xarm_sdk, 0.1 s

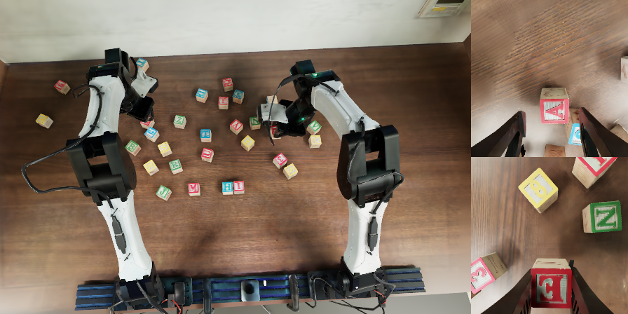R 429 -102 60, -4 40 -92, 100 3 -3, 29. L 503 297 58, 14 -5 -99, -40 -92 -1, 49. Camera 22 31 908, 36 -1 -93, -4 -100 -1
right.set_servo_cartesian([428.7, -101.8, 59.7, -178.0, -23.5, 90.8])
right.set_gripper_position(245)
left.set_servo_cartesian([502.6, 296.8, 57.9, -179.6, -8.5, -23.4])
left.set_gripper_position(413)

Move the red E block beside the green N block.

right.set_servo_cartesian([432.0, -101.0, 59.6, -179.1, -23.6, 91.4])
right.set_gripper_position(114)
left.set_servo_cartesian([497.8, 295.3, 47.4, -180.5, -7.4, -22.7])
left.set_gripper_position(421)
